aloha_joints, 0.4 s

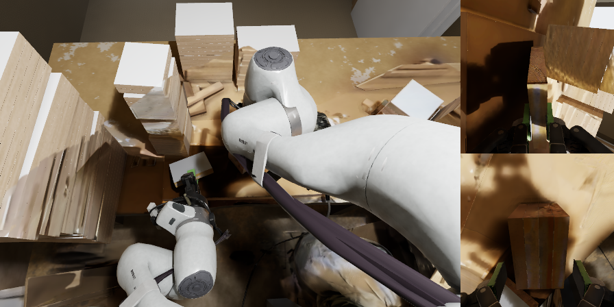R joints 8 14 10 -121 -3 135 76, 545 -129 121, 0 -1 -100, -82 -57 0, 87. L joints 71 -50 -130 -153 -44 208 -137, 458 56 69, 83 9 -55, 53 20 82, 20. Camera 217 -28 822, 38 -4 -92, -5 -100 2
[1.233, -0.877, -2.266, -2.667, -0.769, 3.639, -2.388, 0.23, 0.139, 0.245, 0.178, -2.117, -0.051, 2.353, 1.319, 1.00]

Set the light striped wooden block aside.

[1.267, -0.921, -2.324, -2.651, -0.783, 3.672, -2.419, 0.38, 0.140, 0.289, 0.175, -2.125, -0.064, 2.405, 1.336, 1.00]
